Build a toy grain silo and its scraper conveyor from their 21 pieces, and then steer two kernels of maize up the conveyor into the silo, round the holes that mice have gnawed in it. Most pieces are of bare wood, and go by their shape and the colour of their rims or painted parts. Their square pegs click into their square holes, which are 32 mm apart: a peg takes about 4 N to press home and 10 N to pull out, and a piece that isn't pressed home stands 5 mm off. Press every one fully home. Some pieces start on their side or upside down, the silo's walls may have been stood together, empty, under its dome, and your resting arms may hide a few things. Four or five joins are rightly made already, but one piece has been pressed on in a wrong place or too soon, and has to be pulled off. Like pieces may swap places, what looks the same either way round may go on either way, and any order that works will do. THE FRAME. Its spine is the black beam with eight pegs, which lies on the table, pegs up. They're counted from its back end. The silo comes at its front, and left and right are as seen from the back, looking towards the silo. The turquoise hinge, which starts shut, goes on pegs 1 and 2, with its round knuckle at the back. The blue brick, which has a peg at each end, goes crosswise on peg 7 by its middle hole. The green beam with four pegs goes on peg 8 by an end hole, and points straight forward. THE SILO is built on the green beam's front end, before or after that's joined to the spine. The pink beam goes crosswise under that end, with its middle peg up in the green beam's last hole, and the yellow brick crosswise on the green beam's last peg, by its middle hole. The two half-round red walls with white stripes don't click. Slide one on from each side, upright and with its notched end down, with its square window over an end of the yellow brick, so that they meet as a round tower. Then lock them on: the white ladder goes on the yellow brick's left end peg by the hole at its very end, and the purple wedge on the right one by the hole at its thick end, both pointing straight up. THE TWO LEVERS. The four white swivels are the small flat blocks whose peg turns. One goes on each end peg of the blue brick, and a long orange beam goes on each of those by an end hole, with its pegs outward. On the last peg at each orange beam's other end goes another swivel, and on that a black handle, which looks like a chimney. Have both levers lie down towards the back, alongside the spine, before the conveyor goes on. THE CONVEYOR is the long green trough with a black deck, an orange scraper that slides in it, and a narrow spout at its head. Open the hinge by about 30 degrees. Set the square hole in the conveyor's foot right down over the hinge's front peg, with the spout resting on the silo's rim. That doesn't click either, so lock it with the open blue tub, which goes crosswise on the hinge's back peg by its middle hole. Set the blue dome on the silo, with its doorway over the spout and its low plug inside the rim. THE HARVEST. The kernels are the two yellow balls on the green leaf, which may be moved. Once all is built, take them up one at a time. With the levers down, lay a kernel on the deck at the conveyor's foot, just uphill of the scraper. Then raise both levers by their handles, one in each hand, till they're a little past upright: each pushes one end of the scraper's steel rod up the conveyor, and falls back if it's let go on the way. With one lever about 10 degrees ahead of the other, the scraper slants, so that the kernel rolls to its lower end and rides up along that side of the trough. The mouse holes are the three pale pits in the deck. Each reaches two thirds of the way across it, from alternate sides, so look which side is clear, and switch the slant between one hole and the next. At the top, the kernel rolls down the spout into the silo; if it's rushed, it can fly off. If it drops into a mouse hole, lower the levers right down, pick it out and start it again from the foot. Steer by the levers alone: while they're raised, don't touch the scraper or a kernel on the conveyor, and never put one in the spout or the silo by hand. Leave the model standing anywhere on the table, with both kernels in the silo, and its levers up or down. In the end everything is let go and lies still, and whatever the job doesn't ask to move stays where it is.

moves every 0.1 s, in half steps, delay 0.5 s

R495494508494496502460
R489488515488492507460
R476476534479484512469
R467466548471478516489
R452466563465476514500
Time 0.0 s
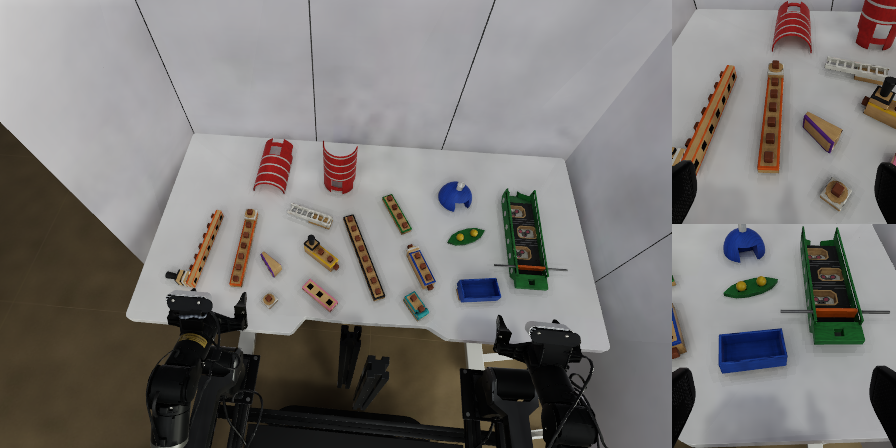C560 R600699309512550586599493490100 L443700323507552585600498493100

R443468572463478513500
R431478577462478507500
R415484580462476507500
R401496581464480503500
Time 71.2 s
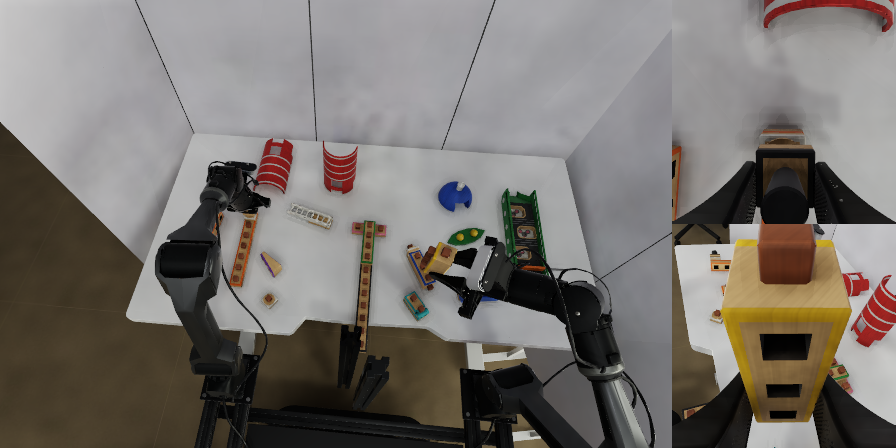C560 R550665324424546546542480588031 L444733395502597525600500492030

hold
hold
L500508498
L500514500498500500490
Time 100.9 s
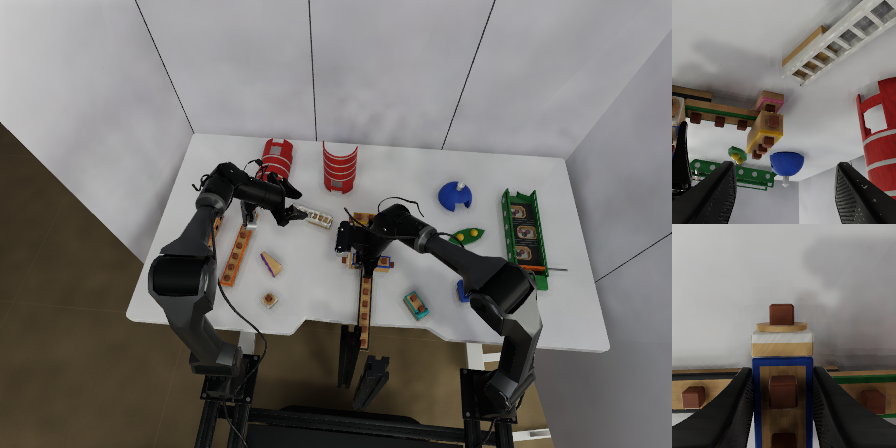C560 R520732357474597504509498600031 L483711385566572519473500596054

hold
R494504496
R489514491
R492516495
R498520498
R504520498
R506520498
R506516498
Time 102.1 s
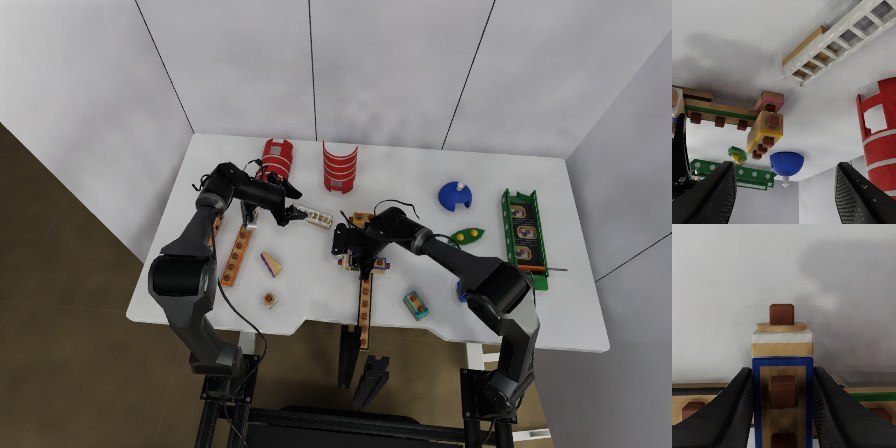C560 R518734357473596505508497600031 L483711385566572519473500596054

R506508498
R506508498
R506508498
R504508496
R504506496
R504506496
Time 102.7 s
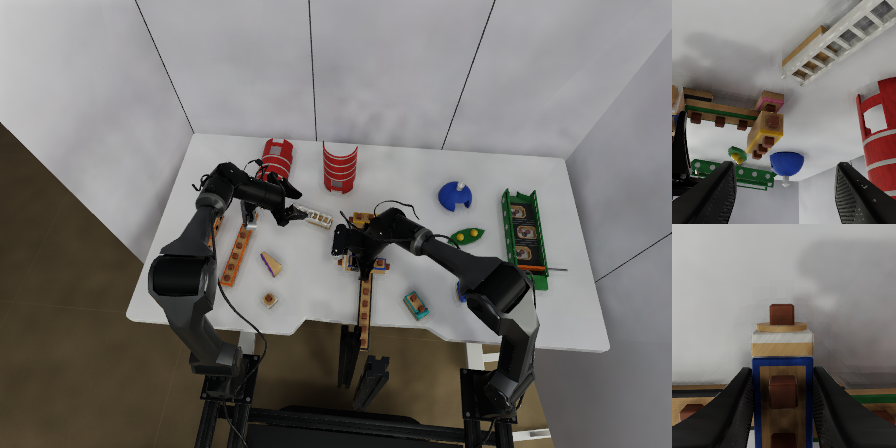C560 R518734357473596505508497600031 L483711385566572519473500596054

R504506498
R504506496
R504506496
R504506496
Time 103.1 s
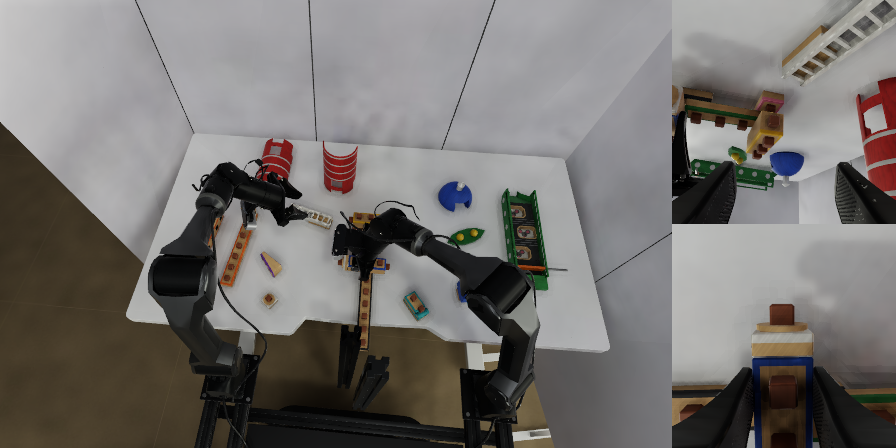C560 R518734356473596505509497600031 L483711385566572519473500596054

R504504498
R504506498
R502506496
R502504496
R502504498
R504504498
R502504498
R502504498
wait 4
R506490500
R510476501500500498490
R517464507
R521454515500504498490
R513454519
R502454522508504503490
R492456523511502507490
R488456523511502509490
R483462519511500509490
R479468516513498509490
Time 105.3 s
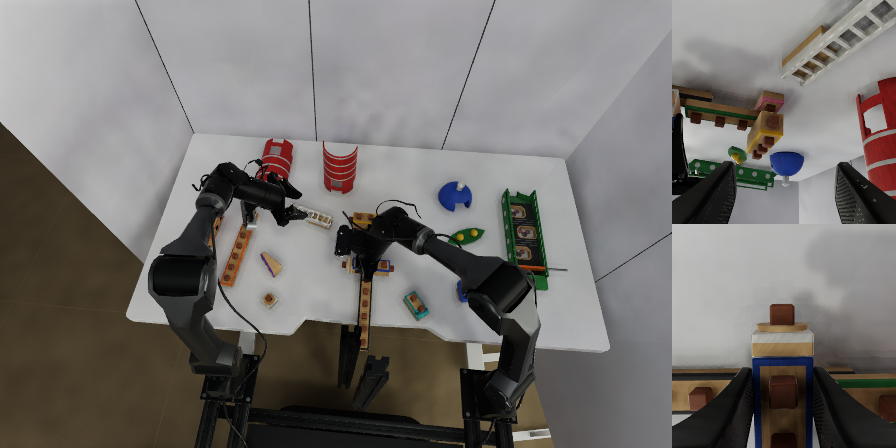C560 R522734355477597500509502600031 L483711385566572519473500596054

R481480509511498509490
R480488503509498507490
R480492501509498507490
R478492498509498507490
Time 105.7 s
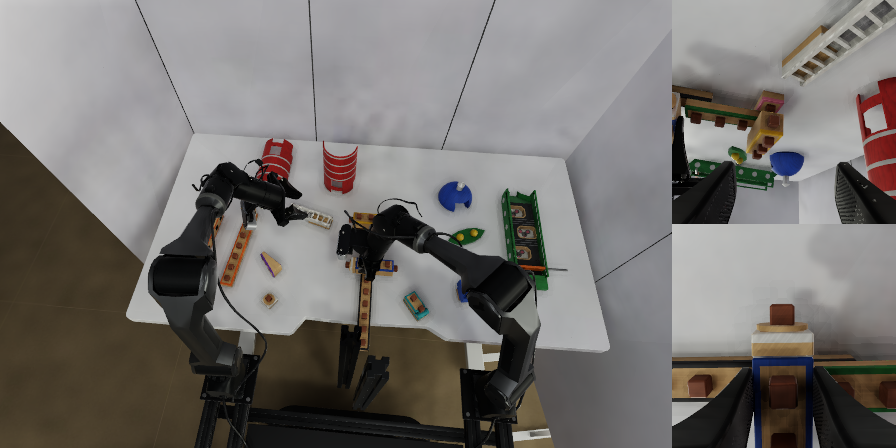C560 R522733356478598501510502600031 L483711385566572519473500596054

R482496501509498507490
R486500505506500506490
R488502505504500506490
R490504503
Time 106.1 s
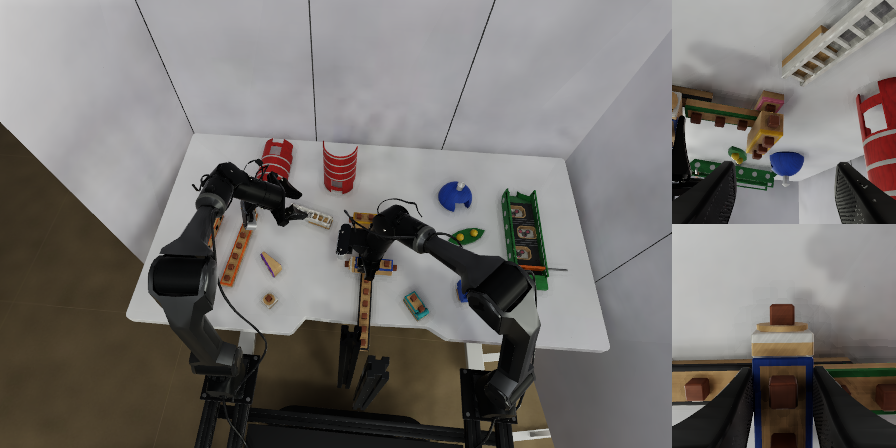C560 R521734356477597502509500600031 L483711385566572519473500596054

R490504503
R492504503
R492504501
R492504501
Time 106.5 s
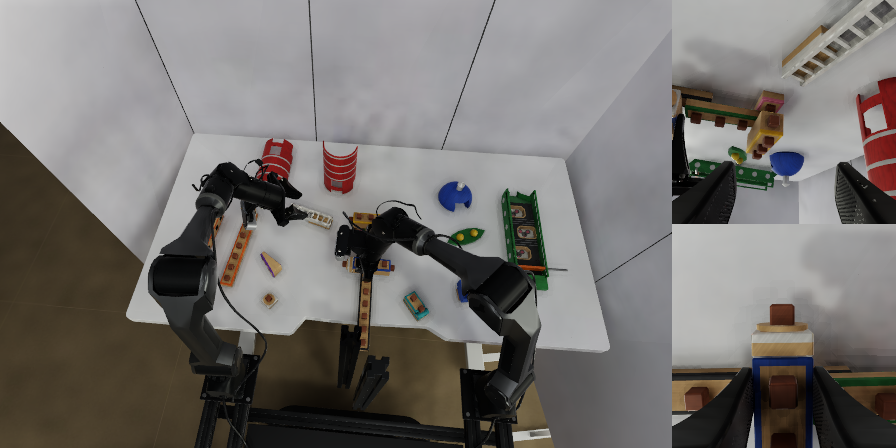C560 R520734356476597503509499600031 L483711385566572519473500596054

R492504501
R492504501
R494504500
R494504500
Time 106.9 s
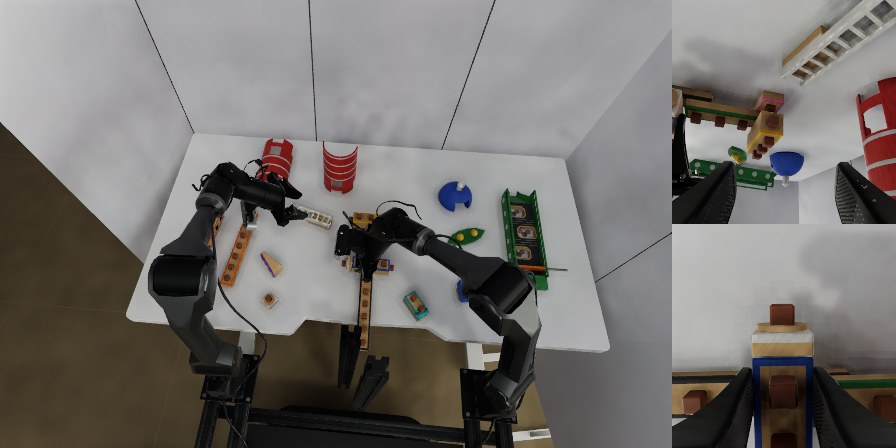C560 R520734356475597504509498600031 L483711385566572519473500596054

R496504500
R496504498
R496504498
R498504498
R498504498
R496504498
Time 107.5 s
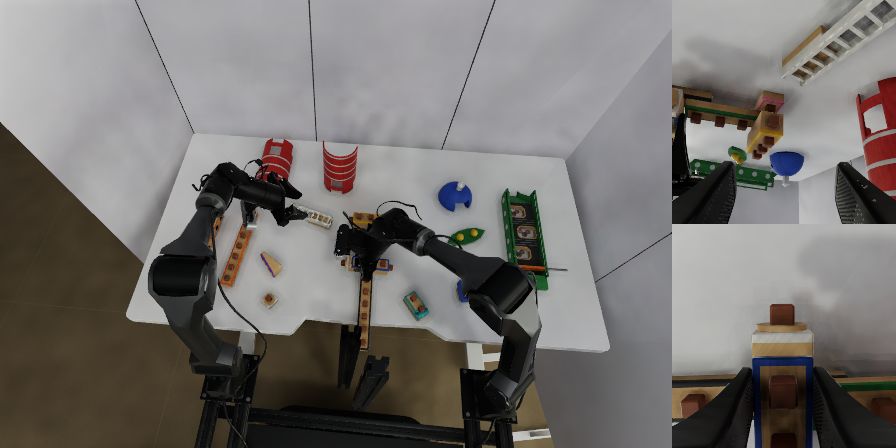C560 R519734356474596505510498599031 L483711385566572519473500596054

R498504498
R498504498
R498504498
R496490502
R496476504
R505466510
R511454517502502500490
R509456515
R503458516504502504490
R501464514506502504490
R499464514506502504490
R495470510506500504490
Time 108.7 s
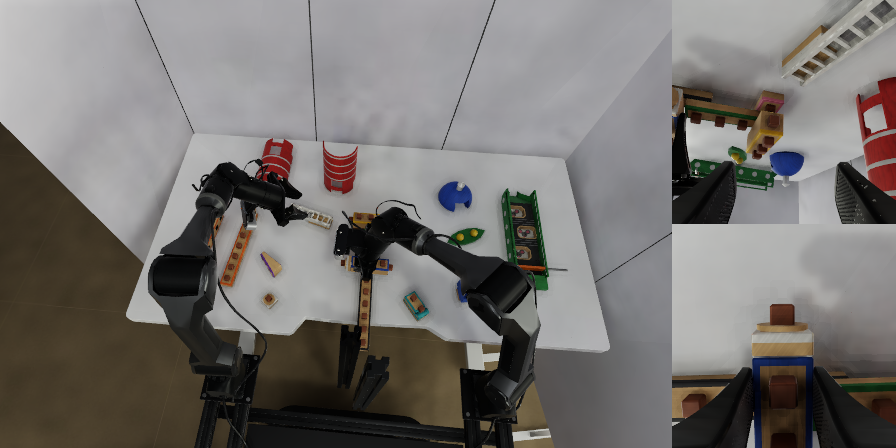C560 R520734356476597503509500600031 L483711385566572519473500596054

R491478509506498504490
R490488503506498504490
R490496499506498504490
R490500495
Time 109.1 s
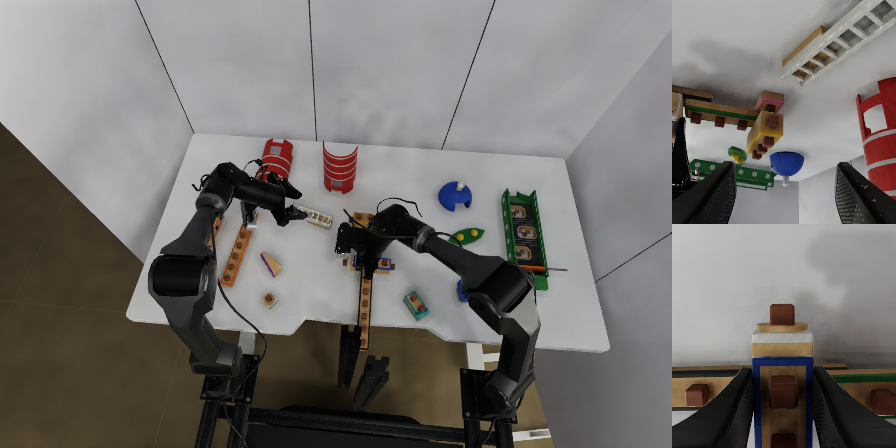C560 R520733356476597502510500600031 L483711385566572519473500596054

R487502493504498504490
R488500499506498504490
R490500505504498504490
R494504504
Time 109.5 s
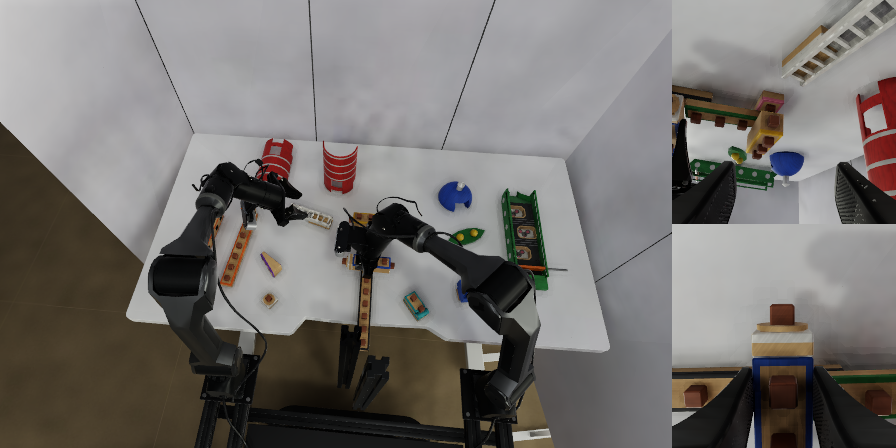C560 R520733356476597502510500600031 L483711385566572519473500596054

R496506502
R496506502
R496506500
R498506500
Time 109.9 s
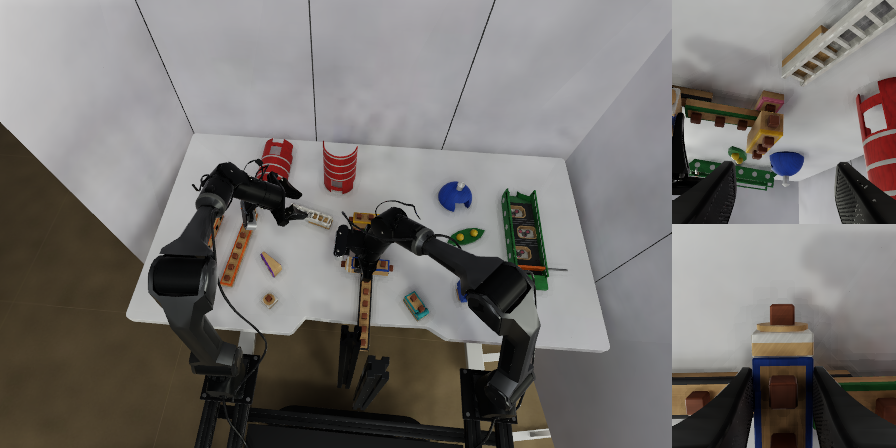C560 R519734356475597503509499600031 L483711385566572519473500596054

R498506500
R498506500
R498506500
R498506500
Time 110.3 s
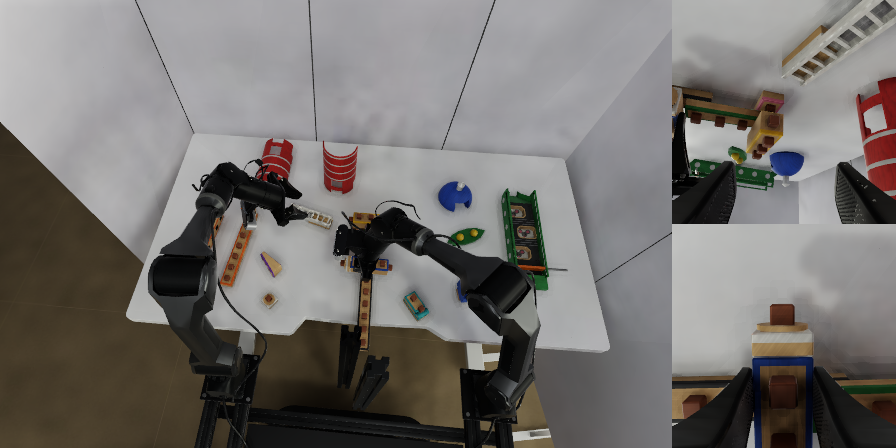C560 R519734356475597504509498600031 L483711385566572519473500596054

R500504498
R500504498
R500506498
R500504498
R500504498
R500504498
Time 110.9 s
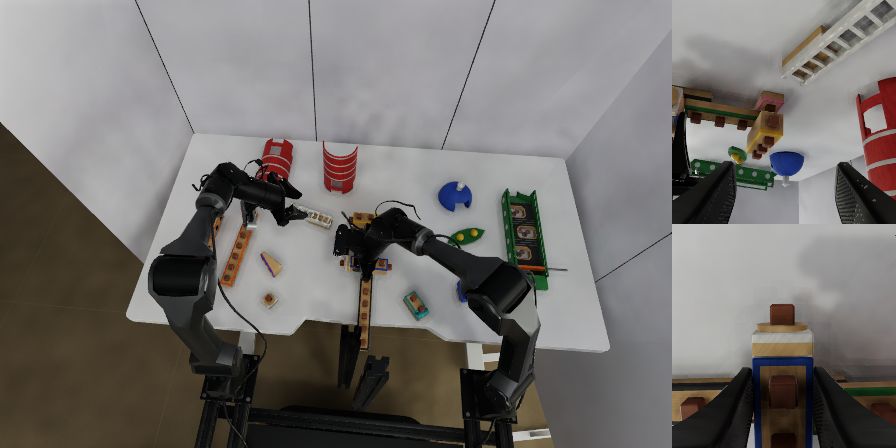C560 R519734356474596505509498600031 L483711385566572519473500596054

R500492502 L508488475511514507500
R500478504 L517476453521526515500
R507466512500502500490 L528462408544554529500
R513454517500504500490 L533458375559574540500
R509456515 L527466364573588545500
R507460514 L517474369579592547500
R503466510 L504486385583592546500
R501468510 L497494400585592546500
R496474506 L494502418587592544500
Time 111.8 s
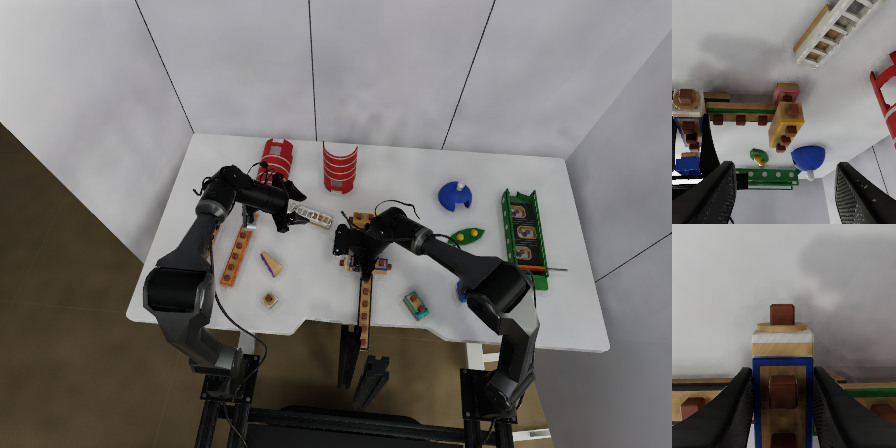C560 R519734356475597503509499600031 L487705373563575519496479598054

R494480504 L495506432589592544500
R492488501504498502490 L498508448591592542500
R492494497 L501510458591592540500
R494494498 L508512467593592540500
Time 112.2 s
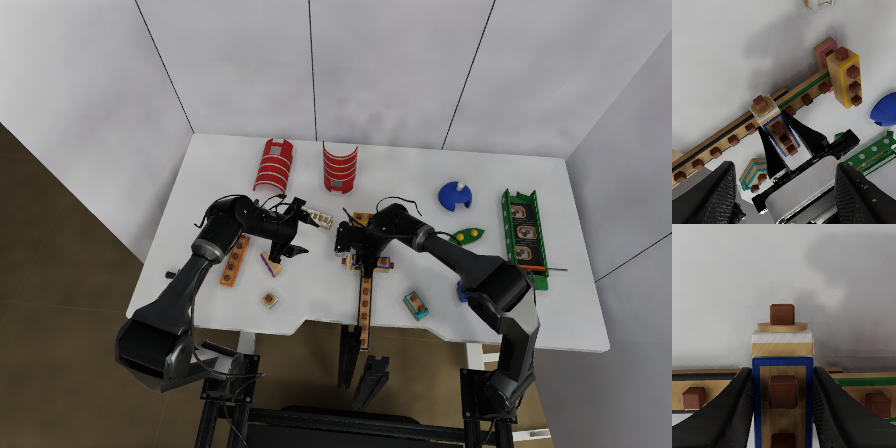C560 R520733357475597502509500600031 L490700352556580523550445567054

R494492500 L514512473595592539500
R494490502 L523512478595590537500
R494490502 L527510480595588535500
R494490502 L527508484578572527500
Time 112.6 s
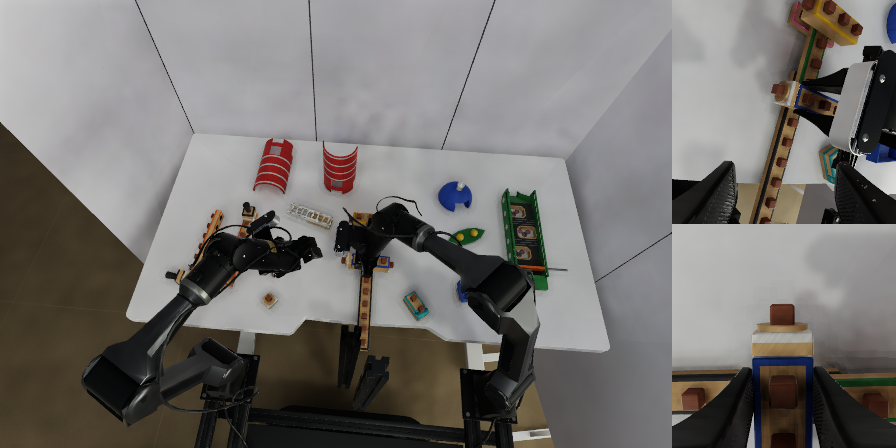C560 R520733357475597503509500600031 L490701341555576534583444493054

R494490502 L523506488562556520500
R496490502 L514502495537532511500
R496490504 L508502497521516507500
R496492504 L502500500508506501500
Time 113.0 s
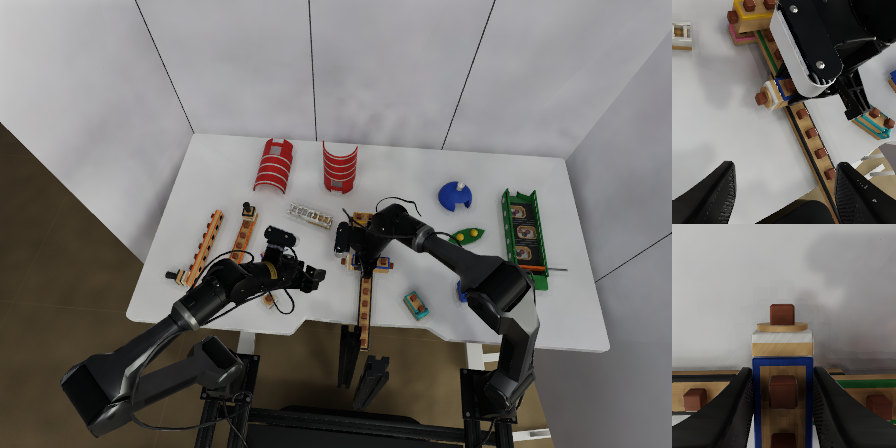C560 R520733357475597503509500600031 L493703337559569540574473438054

R498492504
R498492502
R498494502
R498494502
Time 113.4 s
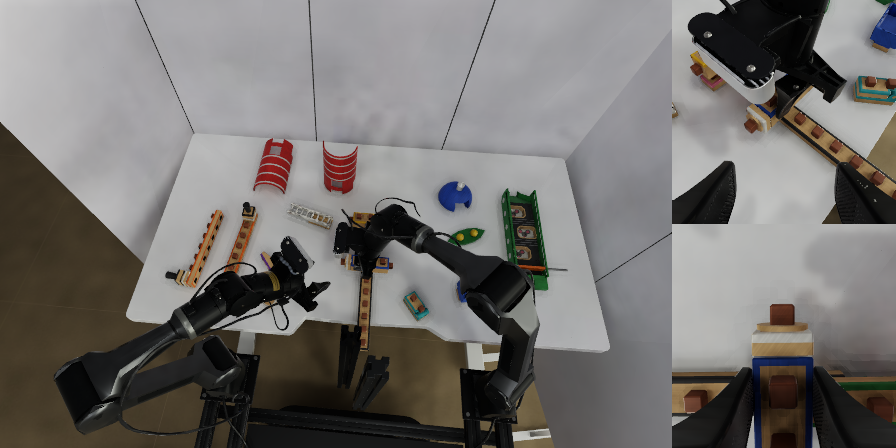C560 R519733357475597503508499600031 L495703335564564542557496418054

R498496502
hold
hold
hold
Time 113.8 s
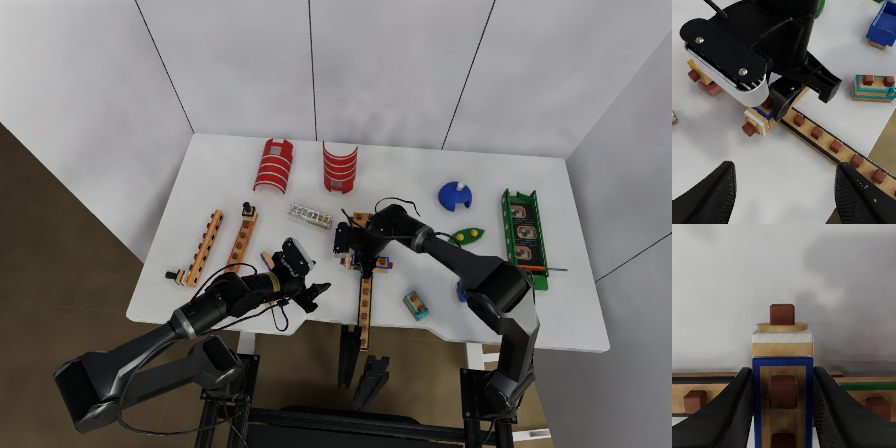C560 R519732357475597503509499600031 L496704335564564542556498417054

hold
R498506494
R495510490
R498516494
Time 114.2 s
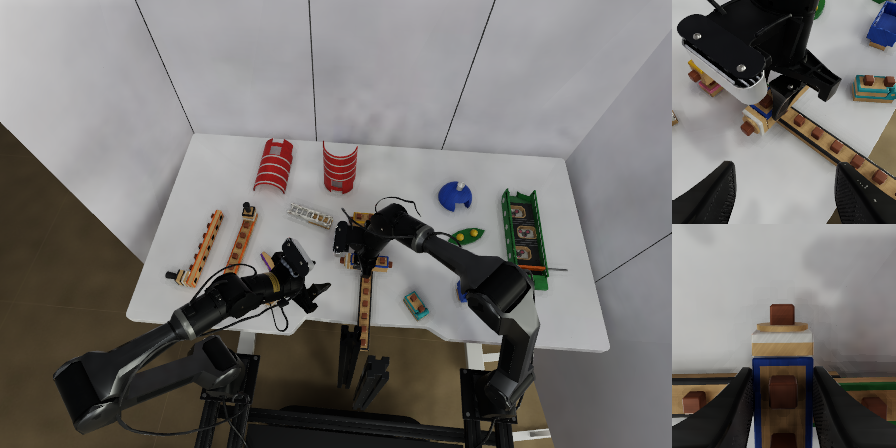C560 R519732357475597504509498600031 L496704335565564542556498417054

R502520496
R504522498
R504522498
R506522496
R506520496
R506520494
R506518496
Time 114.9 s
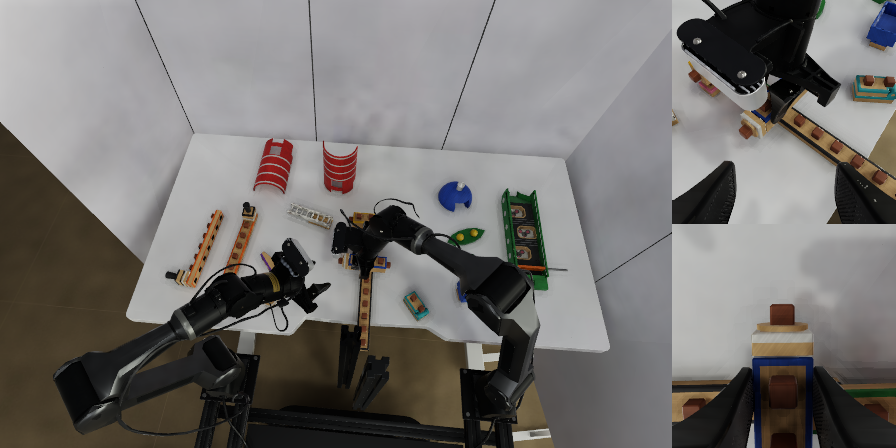C560 R518732357474596506509497600031 L496704335565564542556498417054

R506518496
R506516496
R506516496
R506514496
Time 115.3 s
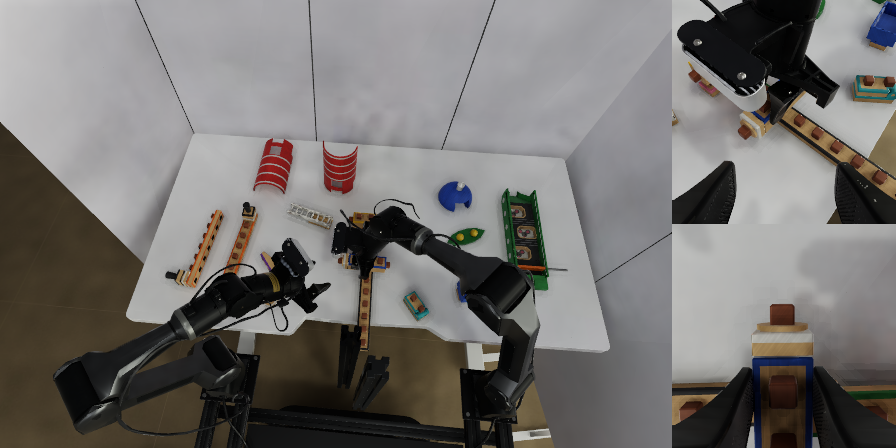C560 R518733357473596506509497600031 L496704335565564542556498417054

R504514496
R504514496
R504512496
R504512496
hold
R500492500
R500492502
R500492502
R500492500
R498492500
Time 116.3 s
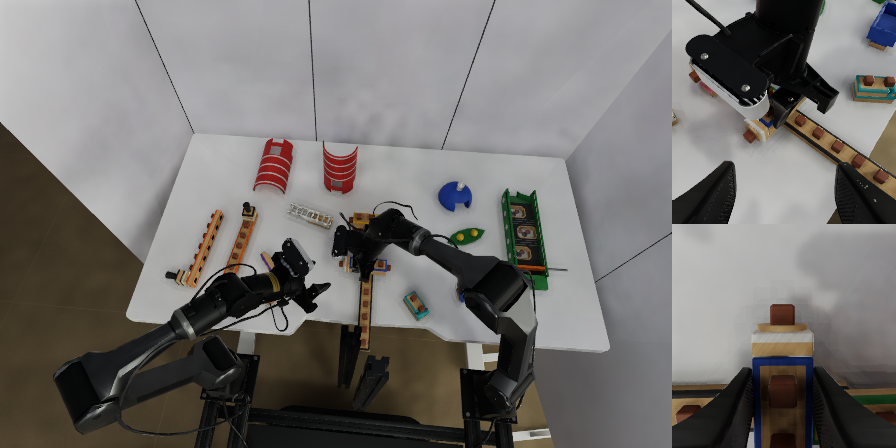C560 R518736356475597504509498600031 L496704335565564542556498417054

R498494500
R500494500
R500494502
R500494502
R498502500
R498508502
R498516502502498502490
R500522500
R498528500
R498532500
R498528500496500502490
R498524502494500502490
R500524500496500498490
R498526498501500492490
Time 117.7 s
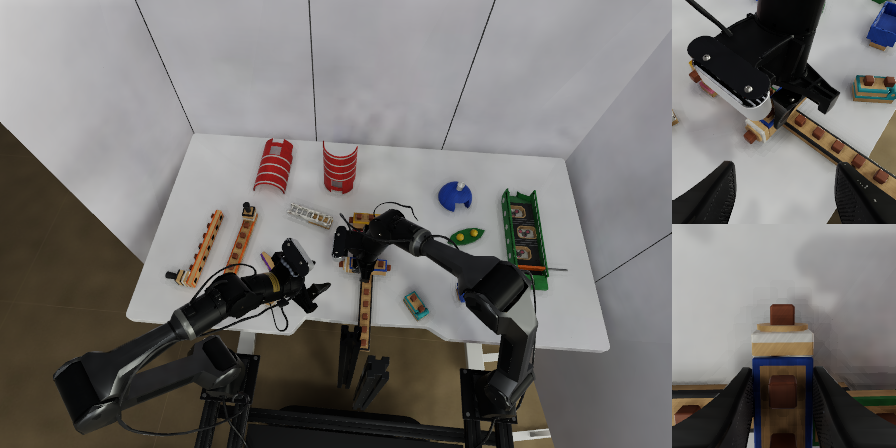C560 R518737356474597505508497600031 L496704335565564542556498417054

R498524500504500496490
R500524500508500499490
R500522502502500504490
R500522502498500506490
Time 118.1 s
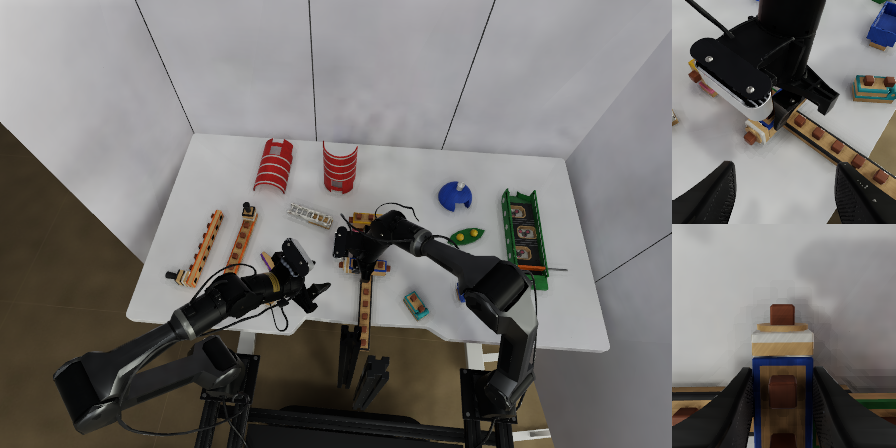C560 R518737356473596504508498600031 L496704335565564542556498417054

R500524502496500500490
R498524500498500496490
R498516500
R500506502
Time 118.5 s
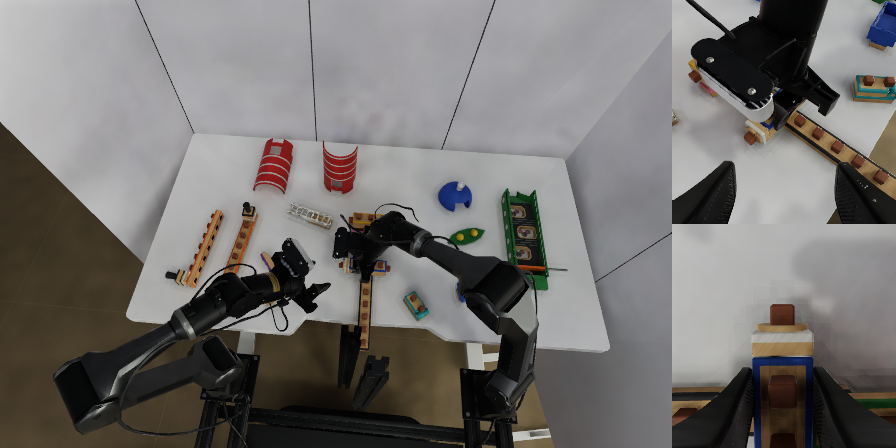C560 R518737356472596506507496600031 L496704335565564542556498417054

R500498500
R500490500
R500492500
R498492502
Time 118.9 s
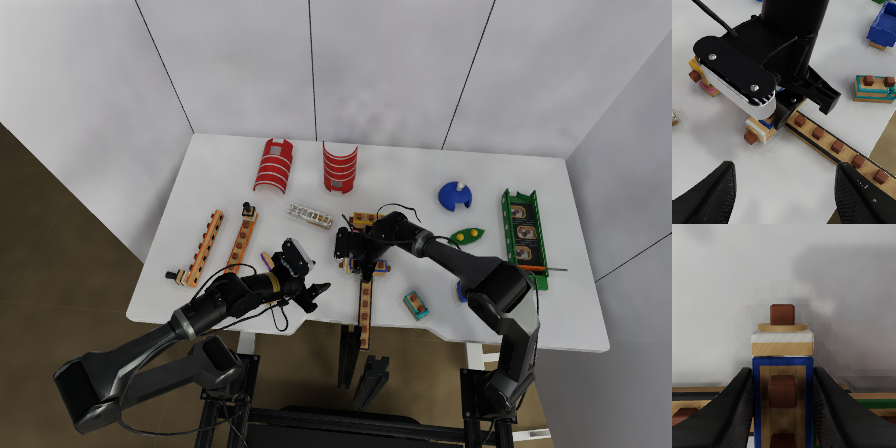C560 R518737356472596505507497600031 L496704335565564542556498417054

R494494504
R494494504
R494494504
R494494504
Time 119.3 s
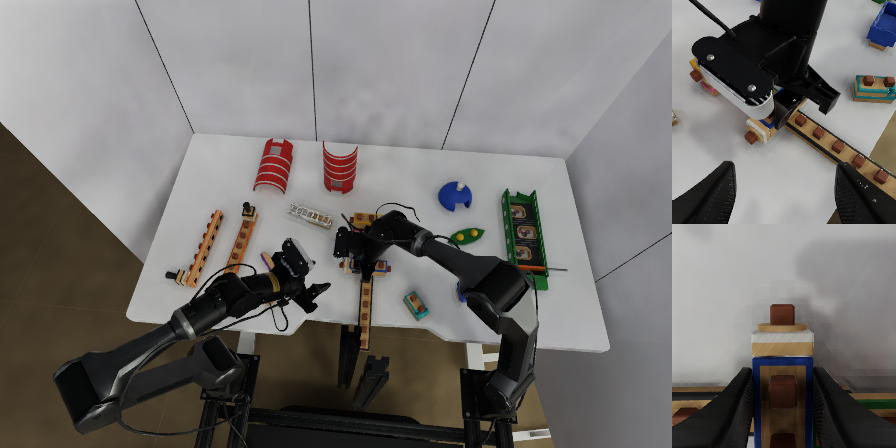C560 R519737356474596503508499600031 L496704335565564542556498417054

R494496504
R494496502
hold
hold
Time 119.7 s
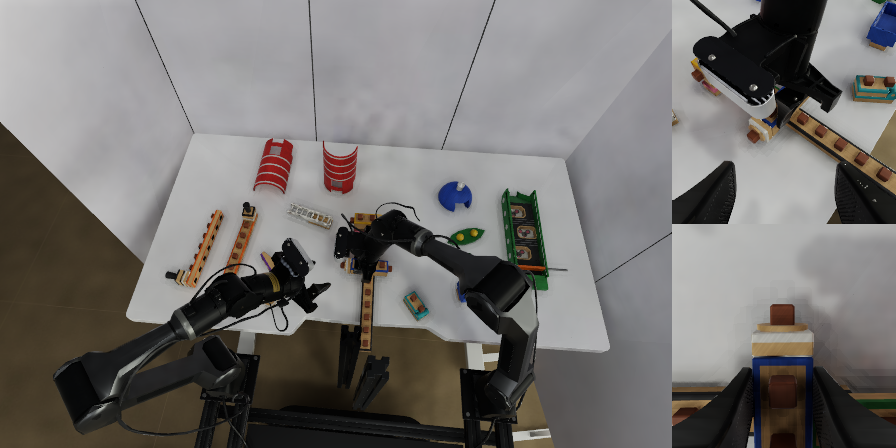C560 R519737356474597503507499600031 L496704335565564542556498417054

hold
hold
R500502500500500504490
R500504500500500506490
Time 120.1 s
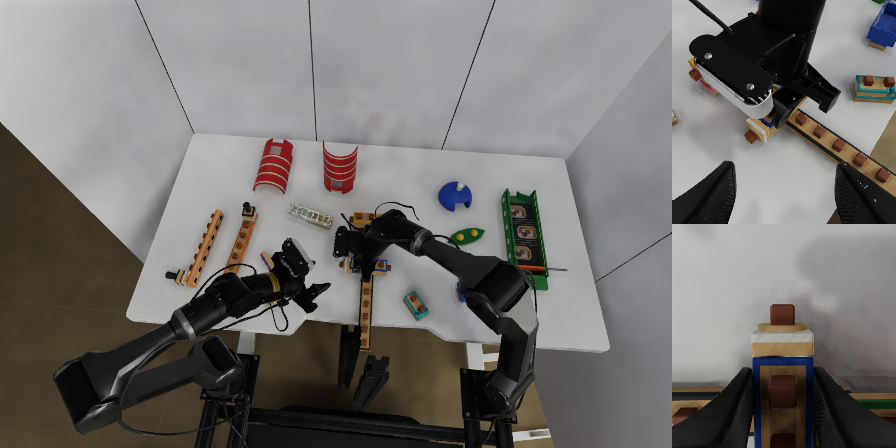C560 R518736356474596504508498600031 L496704335565564542556498417054

R502504500500500506525
R500502500500500504525
R500498500500500504521
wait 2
R504502500
R504504500
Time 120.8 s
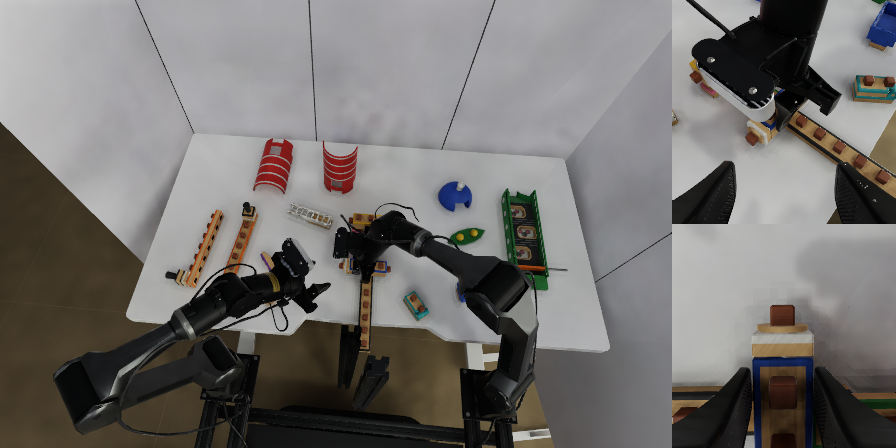C560 R518736356473596504507498600051 L496704335565564542556498417054

R510484499
R514464497
R512430505500502504500
R509406511499502508500
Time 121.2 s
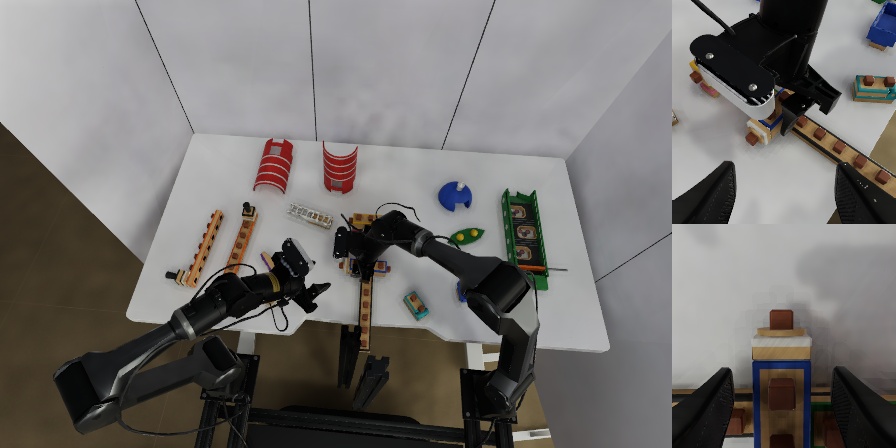C560 R518736356471596504507498600054 L496704335565564542556498417054

R464424553502508528500
R420454588503514544500
R398496619506522554500
R395526638508526554500
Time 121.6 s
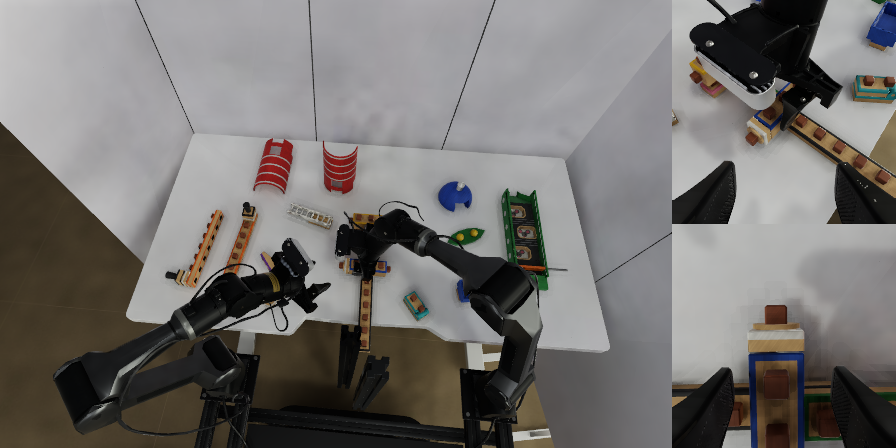C560 R519732357470595505508497600054 L496704335565564542556498417054

R408546641509530547500
R416554640511530541500
R431552605508524530500
R443548572507516518500
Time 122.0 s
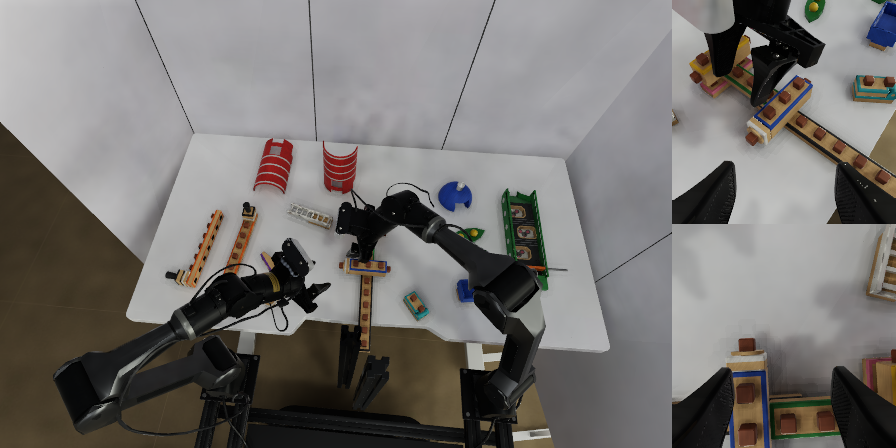C560 R510722368452587510515497599054 L496704335565564542556498417054

R464528535505506508500
R481512517
R488502503
R490498501
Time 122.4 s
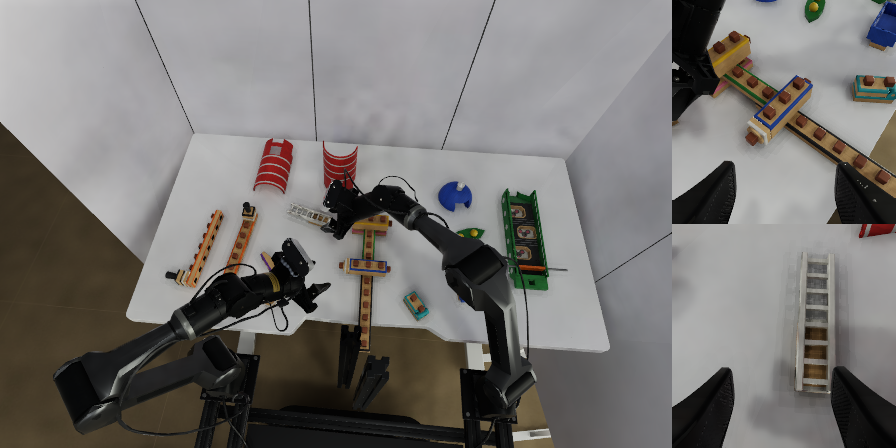C560 R496733391435572524533498594054 L496704335565564542556498417054

R490502499
R490502499
R492502499
R494502496
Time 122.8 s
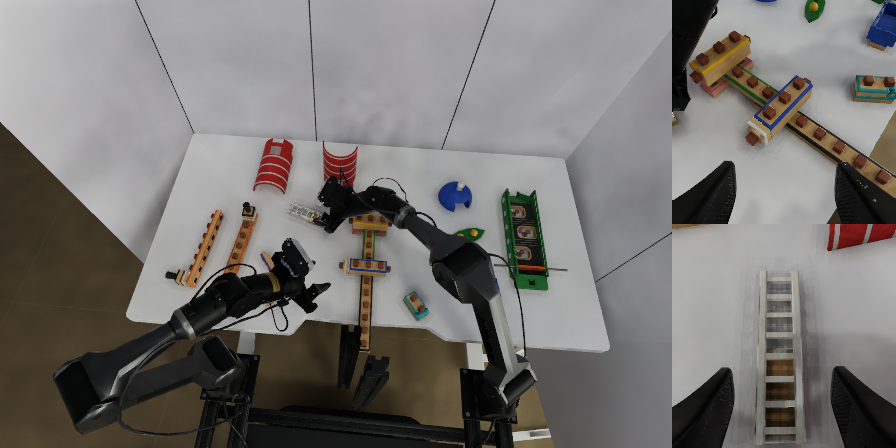C560 R494735394435571527536497593054 L496704335565564542556498417054

R496502498
hold
hold
hold
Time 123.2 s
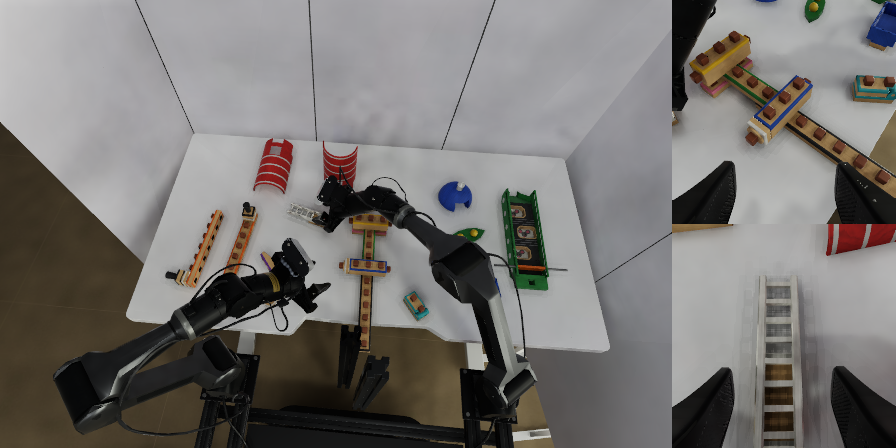C560 R493735394434570527535497593054 L496704335565564542556498417054

hold
hold
R488512505
R477524510
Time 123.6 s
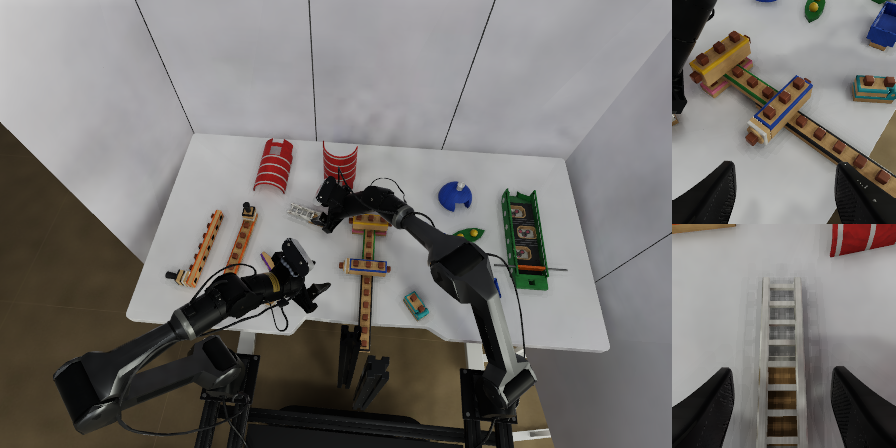C560 R493735394434570527535497594054 L496704335565564542556498417054

R469532510
R468536508
R476530508
R482524507
R490512507
R496506504
hold
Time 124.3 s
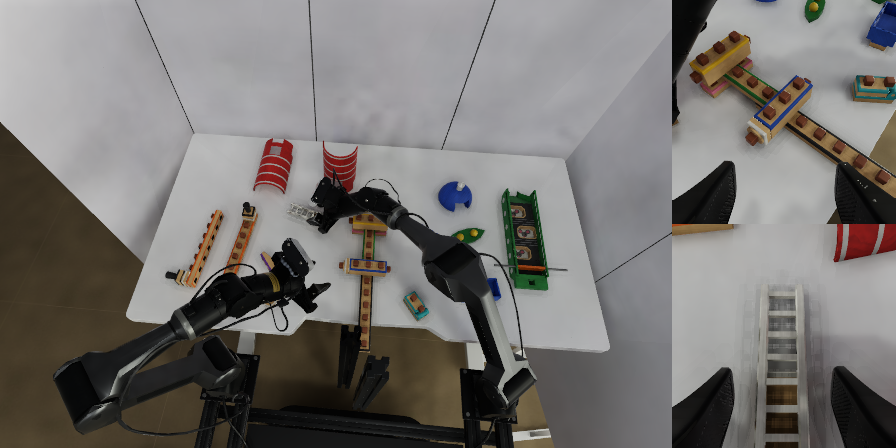C560 R488740396434570526535497594054 L496704335565564542556498417054

hold
R502500502500502500460
R502502502500502500460
R502502500500502500460
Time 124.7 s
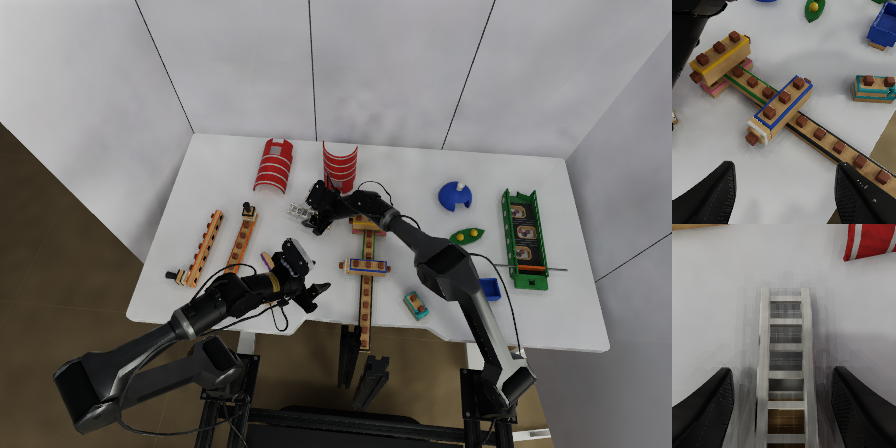C560 R486743397434570526535497594054 L496704335565564542556498417054

R502502500500500500469
R502502500500500500470
R502502500500500500470
R502484498
